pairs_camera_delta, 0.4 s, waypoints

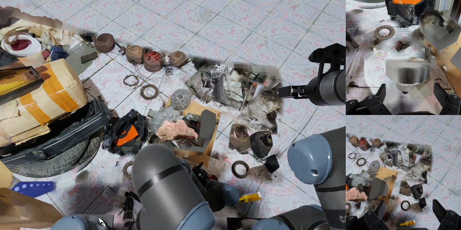R 361 -58 694, 0 1 100, 100 3 0, 88. L 55 308 1126, -50 5 87, 61 -70 39, 88. Camera 1248, 1 -48 -88

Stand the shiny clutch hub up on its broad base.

L: position x=-11 y=+33 z=+57 rotation rx=+1.1 ry=+0.6 rz=+4.0 grip=-13
